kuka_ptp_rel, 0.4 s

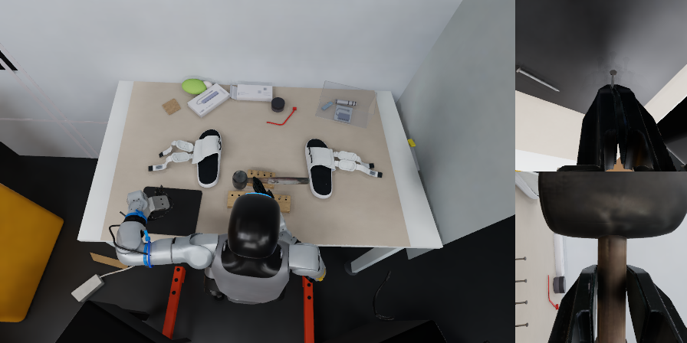R joints -11 -20 48 -30 -82 23 10, 279 23 136, 84 53 12, -11 -6 99, 20. L joints 39 87 24 -1 -3 20 -67, 134 400 33, -2 10 -99, -87 -49 -4, 1. Camera -175 -16 1037, 48 3 -88, 10 -99 2

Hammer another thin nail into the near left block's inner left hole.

R: PTP_REL {A1 -0.22, A2 0.31, A3 0.11, A4 0.20, A5 -0.11, A6 0.10, A7 0.11}
R: GRIP(0.0)
L: PTP_REL {A1 -1.47, A2 -17.36, A3 20.63, A4 -22.21, A5 -10.36, A6 15.21, A7 -4.26}
L: GRIP(0.0)
